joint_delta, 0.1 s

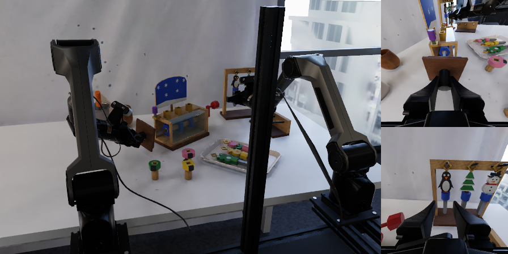R joints -2 135 -79 3 -46 -2, 622 -249 127, 99 4 -10, 4 -100 1, 39. L joints 6 115 -47 77 -55 -23, 400 189 76, 53 -69 -48, -83 -55 -12, 26. Camera -578 232 528, 90 -20 -40, -22 -98 0

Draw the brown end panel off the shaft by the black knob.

R500500500500500500501 L495367600420656627474
